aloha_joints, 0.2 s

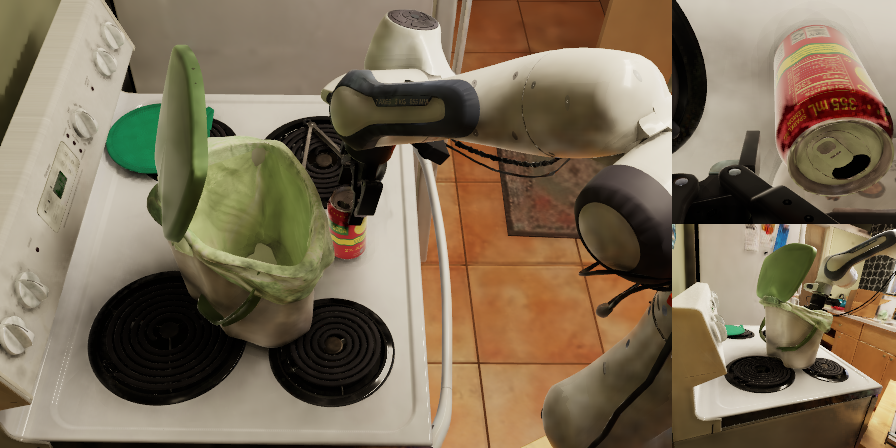R joints -13 -4 23 -128 20 129 -77, 520 137 102, 3 23 -97, -96 27 3, 87. Camera -252 527 1054, 59 -28 -76, -43 -90 0
[-0.228, -0.068, 0.393, -2.234, 0.355, 2.258, -1.345, 1.00]

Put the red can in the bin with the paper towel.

[-0.221, -0.066, 0.402, -2.274, 0.347, 2.335, -1.336, 1.00]
